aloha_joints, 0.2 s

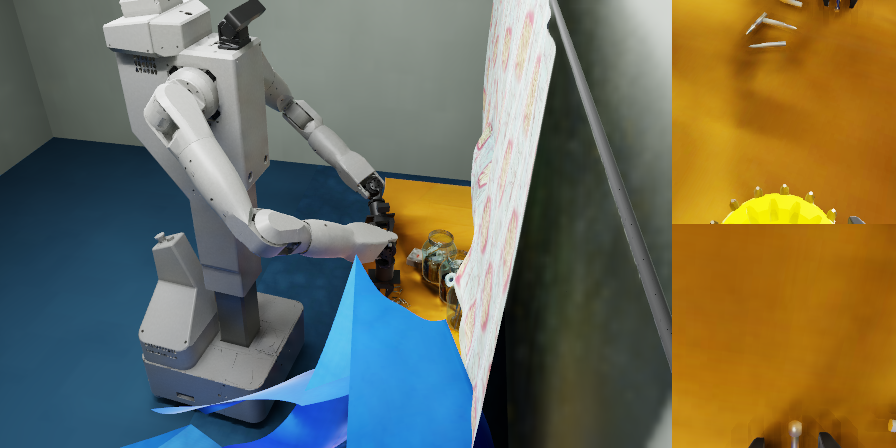R joints -53 -24 89 67 12 -30 60, 576 -55 13, -1 0 -100, 97 25 -1, 18. L joints 8 46 -40 -87 26 3 33, 521 163 75, 40 -77 -51, -89 -46 0, 45. Torso joints -310. Base. Camera 885 -1493 1303, -26 78 -56, 95 31 0
[0.148, 0.800, -0.694, -1.519, 0.450, 0.052, 0.583, 0.50, -0.920, -0.425, 1.550, 1.169, 0.202, -0.531, 1.055, 0.20, -0.310, 0.000, 0.000, 0.000]

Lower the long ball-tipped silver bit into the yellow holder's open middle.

[0.148, 0.800, -0.694, -1.519, 0.450, 0.052, 0.583, 0.39, -0.920, -0.424, 1.550, 1.169, 0.202, -0.531, 1.055, 0.19, -0.310, 0.000, 0.000, 0.000]
